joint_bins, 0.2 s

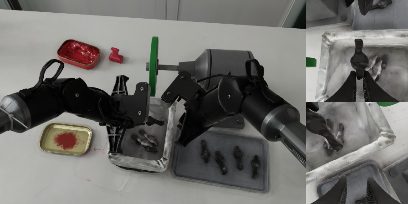R joints 28 97 -68 17 47 -43, 323 -81 132, 21 33 -92, 87 -49 2, 23. L joints -34 94 -60 -33 32 82, 313 28 138, 29 -50 -82, -95 -4 -31, 8. Camera 1 -38 724, 53 6 -85, 10 -99 0

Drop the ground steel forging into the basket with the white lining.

132 126 137 114 119 167 59 112 128 122 192 136 53 0
